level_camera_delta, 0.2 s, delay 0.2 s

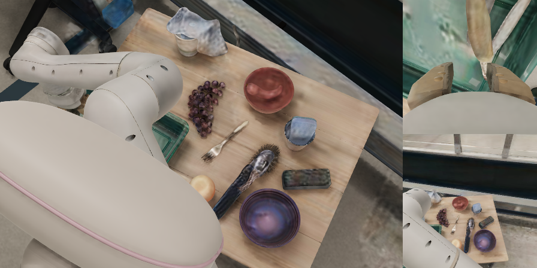R -316 1226 625, 20 98 -6, -95 21 21, 49. Camera 1310, 0 91 42, 100 0 0

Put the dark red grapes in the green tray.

R499474501500500501540
